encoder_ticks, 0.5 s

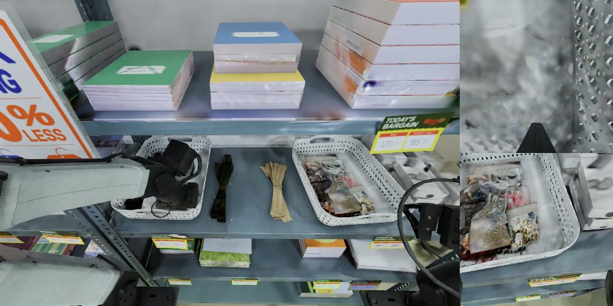R joints 17 5 35 -68 18 12, 134 -325 185, 81 -9 -58, -9 -100 2, 98. L joints -25 73 33 -26 -8 -21, 249 221 49, 42 -4 -91, -3 -100 3, 0. Camera -99 77 550, 75 2 -67, 2 -100 -2
2236,2103,2448,1276,2257,2186,98,1766,2876,2418,1751,1958,1805,0

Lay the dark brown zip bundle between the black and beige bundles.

2236,2103,2448,1276,2257,2186,98,1878,2818,2345,1996,1902,1905,57
